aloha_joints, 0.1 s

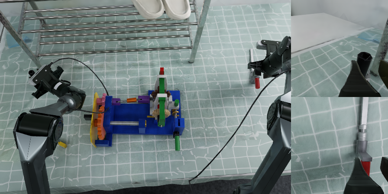R joints -21 127 -110 5 69 -13, 456 -464 71, 14 -1 -99, -17 -99 -1, 35. L joints -9 123 -67 -77 -64 31, 487 398 91, 58 78 -22, 80 -60 0, 36. Camera -8 -1 899, 43 -1 -90, -5 -100 -1
[-0.165, 2.141, -1.173, -1.336, -1.109, 0.536, 0.38, -0.371, 2.218, -1.925, 0.093, 1.203, -0.229, 0.37]

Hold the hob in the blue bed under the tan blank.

[-0.136, 2.153, -1.189, -1.301, -1.075, 0.535, 0.39, -0.371, 2.218, -1.925, 0.093, 1.203, -0.229, 0.38]
